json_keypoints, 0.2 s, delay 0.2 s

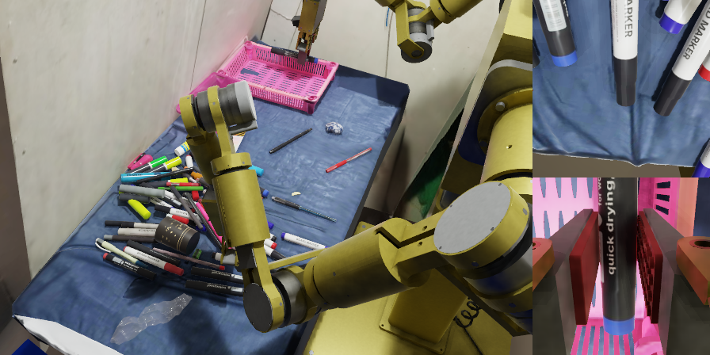R 527 -371 77, 13 0 -99, 2 -100 0, 17. L 375 278 55, -24 -4 -97, 15 -99 0, 82. Camera 119 747 865, 29 -61 -74, -91 -43 0
{"right": {"points": [511.1, -371.6, 195.7, 526.6, -352.6, 76.8, 527.3, -389.7, 76.7]}, "left": {"points": [404.1, 282.8, 171.9, 383.0, 227.8, 55.6, 367.9, 328.6, 55.4]}}

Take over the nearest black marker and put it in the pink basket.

{"right": {"points": [507.1, -367.7, 172.3, 522.7, -355.8, 53.4, 523.1, -378.7, 53.3]}, "left": {"points": [391.6, 281.7, 160.5, 366.4, 252.0, 44.2, 357.5, 301.9, 44.4]}}
